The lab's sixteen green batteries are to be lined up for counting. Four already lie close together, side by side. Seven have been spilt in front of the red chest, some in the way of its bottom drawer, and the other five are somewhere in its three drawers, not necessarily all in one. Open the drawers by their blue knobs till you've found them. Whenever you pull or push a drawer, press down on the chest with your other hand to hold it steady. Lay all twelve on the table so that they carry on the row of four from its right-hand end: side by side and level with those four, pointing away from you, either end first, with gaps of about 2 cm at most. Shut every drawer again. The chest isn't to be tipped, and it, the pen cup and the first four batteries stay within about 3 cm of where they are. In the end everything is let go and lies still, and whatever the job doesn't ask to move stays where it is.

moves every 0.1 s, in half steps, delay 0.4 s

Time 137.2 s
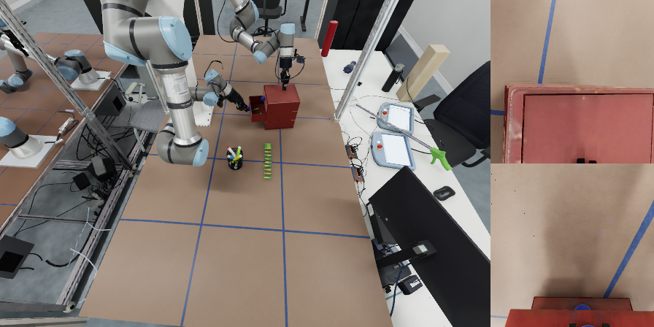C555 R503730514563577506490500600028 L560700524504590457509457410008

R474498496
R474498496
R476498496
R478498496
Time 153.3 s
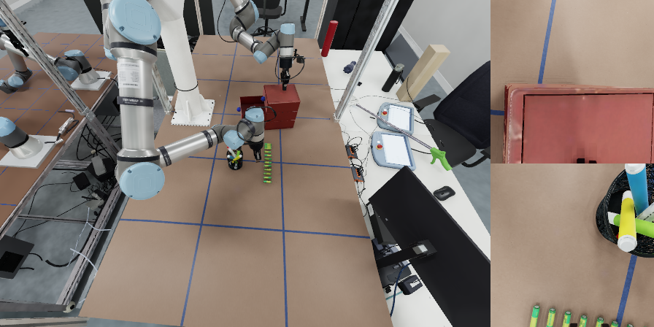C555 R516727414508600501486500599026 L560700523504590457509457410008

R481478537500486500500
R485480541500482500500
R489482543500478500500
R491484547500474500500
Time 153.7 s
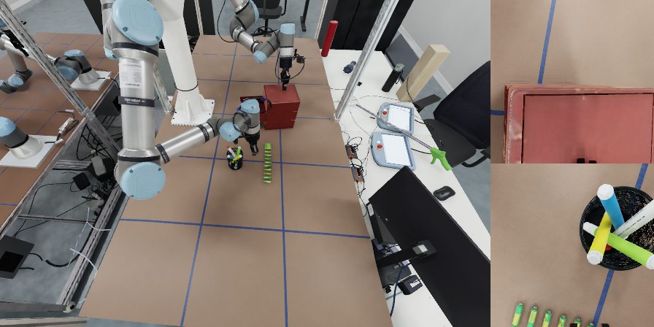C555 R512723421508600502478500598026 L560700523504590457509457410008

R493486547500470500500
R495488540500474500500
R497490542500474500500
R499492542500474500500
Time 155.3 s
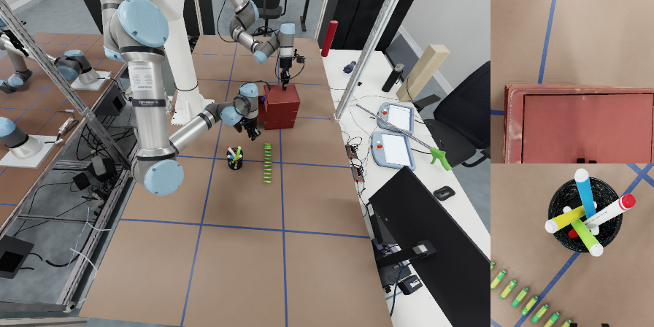C555 R510717442507600505441500581026 L560700523504590457509457410008

R501494544500474500500
R501494544500474500500
R501494544500472500500
R501494546500472500500
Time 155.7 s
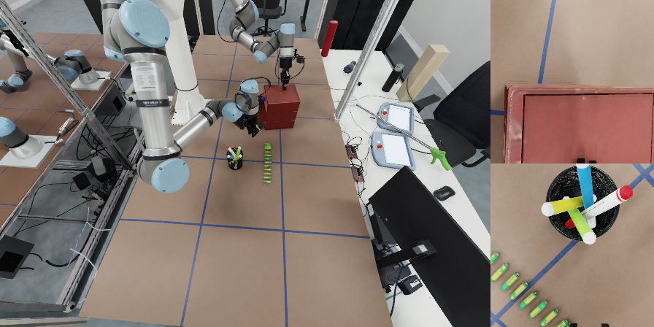C555 R510717447506600506432500573026 L560700523504590457509457410008

R501494548500470500500
R501494544500474500500
R501494544500474500500
R501494544500474500500
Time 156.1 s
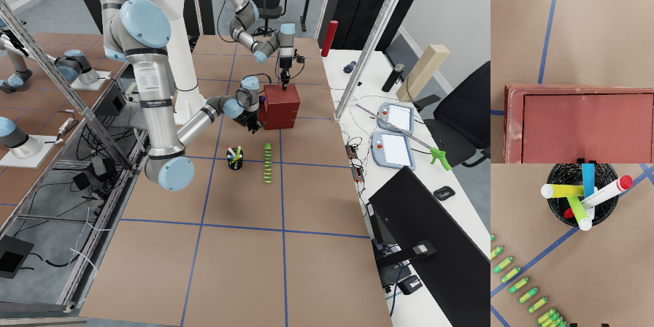C555 R510716453505600507424500565026 L560700523504590457509457410008

R501494546500472500500
R501494548500472500500
R501494544498474500500
R501494544498472500500
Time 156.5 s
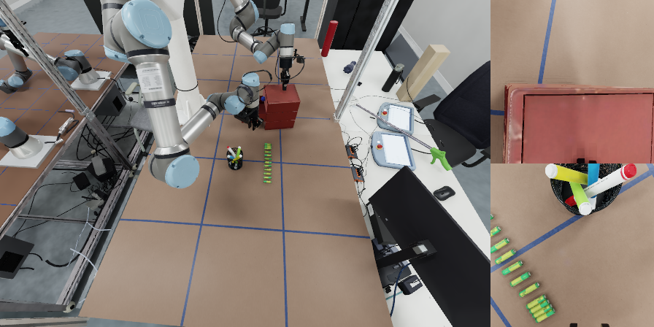C555 R510715458505600508417500556026 L560700523504590457509457410008

R501494546498472500500
R501494546500472500500
R499494548500472500500
R499494544500474500500
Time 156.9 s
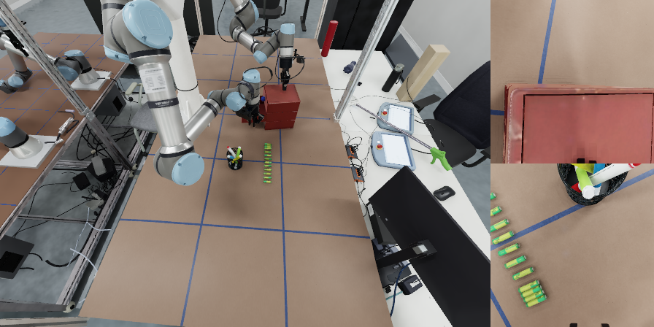C555 R510714464504600508411500546026 L560700523504590457509457410008

R499494544500474500500
R501494546500472500500
R501494546500472500500
R501494548500470500500
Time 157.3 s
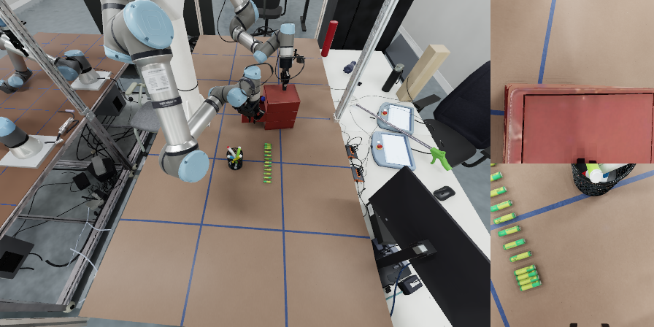C555 R511713469503600508407500536026 L560700523504590457509457410008

R501494544500474500500
R501494544500474500500
R501494546500474500500
R501494546500472500500
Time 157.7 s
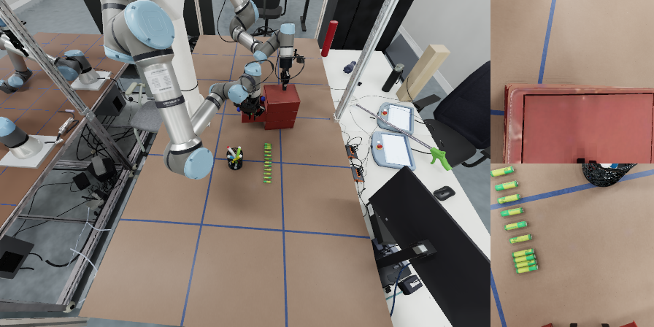C555 R511713475502600508403500525026 L560700523504590457509457410008

R499494548500470500500
R499494544500472500500
R499494544500472500500
R501494544500474500500
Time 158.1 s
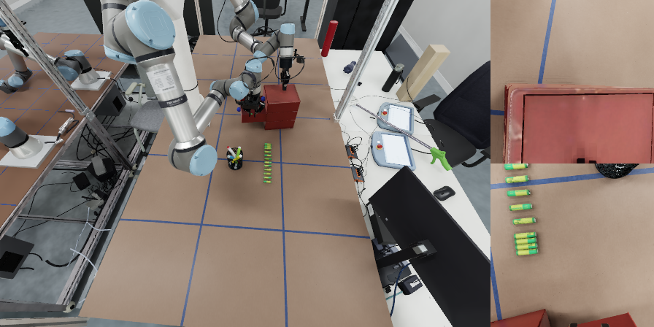C555 R511712480501600509401500514026 L560700523504590457509457410008

R501494546500474500500
R501494546500474500500
R501496544500474500500
R500496534500480500500
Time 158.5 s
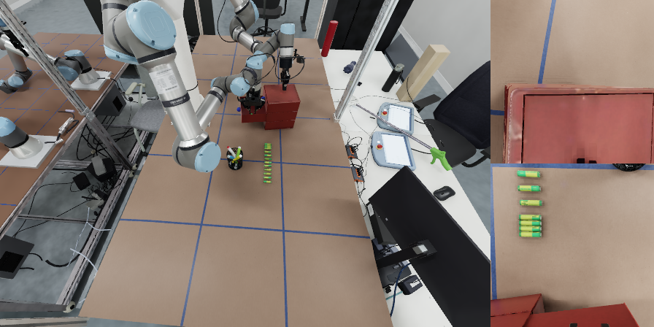C555 R511711486500600509400500502026 L560700523504590457509457410008

R500496530498482500500
R500496528498482500500
R500496526498484500500
R500496526500484500500
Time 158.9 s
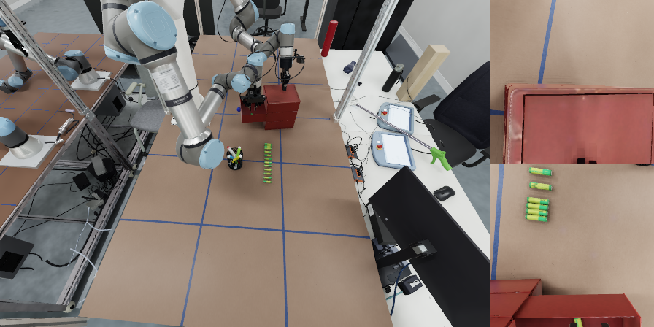C555 R511710491499600509400500491026 L560700523504590457509457410008

R500498524500484500500
R500498524500486500500
R500498522500486500500
R499498520500488500500
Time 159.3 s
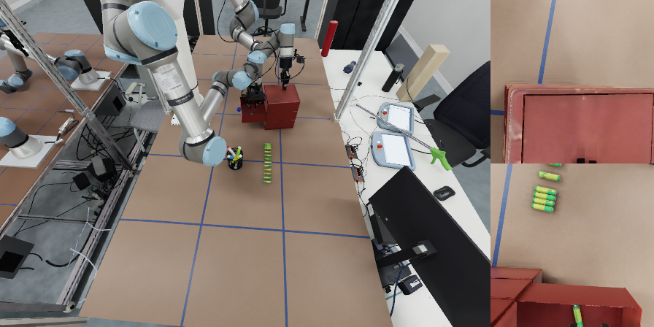C555 R511710494499600508401500484026 L560700523504590457509457410008

R499498518500490500500
R499498516500490500500
R499498512500492500500
R501498510500494500500
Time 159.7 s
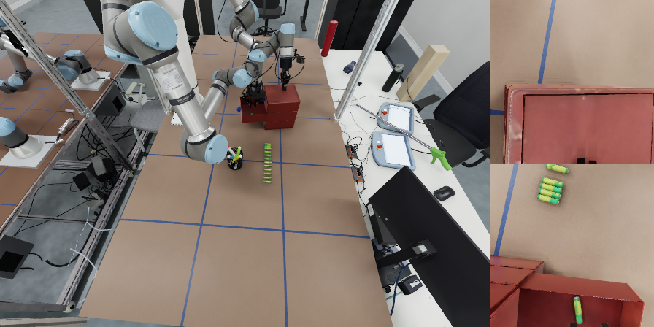C555 R511710497498600508402500478026 L560700523504590457509457410008

R501498510500494500500
R501498510
R499500510500494500500
R499500510
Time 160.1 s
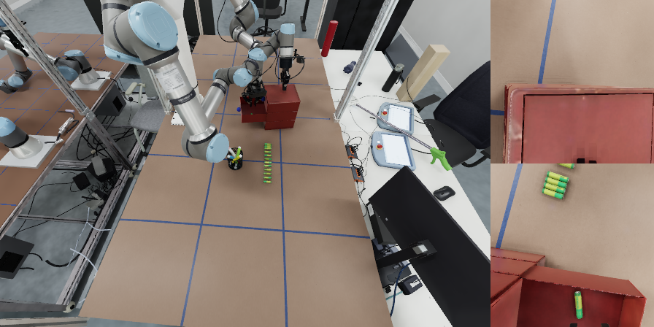C555 R511709499498600508403500474026 L560700523504590457509457410008

R499500508500494500500
R499500508
R499498508500494500500
R501498508
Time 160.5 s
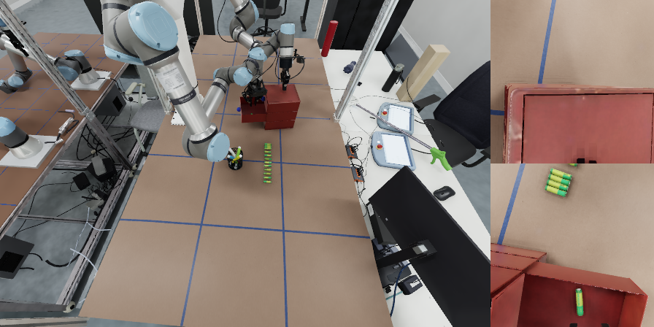C555 R512709500498600509404500472026 L560700523504590457509457410008

R501498508500494500500
R501498508
R499500508500494502500
R499500508
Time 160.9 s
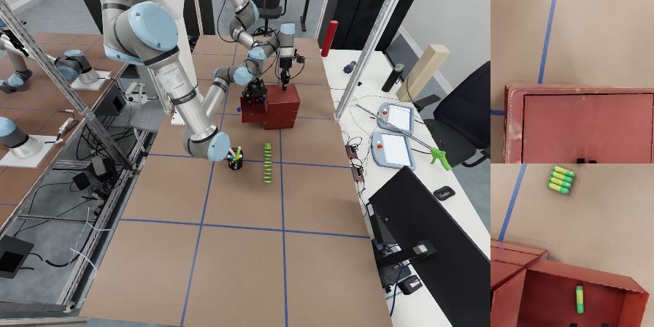C555 R512709501498600509405500470026 L560700523504590457509457410008

R498500506
R498500506
hold
hold
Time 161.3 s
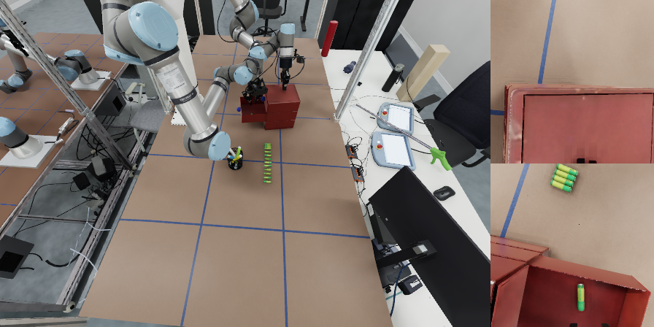C555 R512709502498600509405500468026 L560700523504590457509457410008

hold
hold
hold
hold
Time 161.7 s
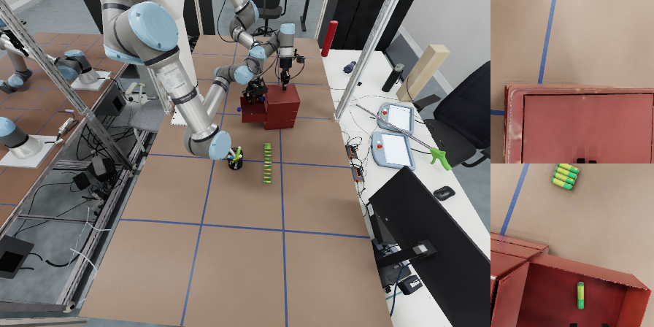C555 R512709503497600509406500467026 L560700523504590457509457410008

R500512500500500498500
R500524500500500496500
R500534502502500494500
R500544500501500492500
R500548502501500492500
R500550502501500492500
R502550502502500494500
R502548502502500494500
R502548500502500494500
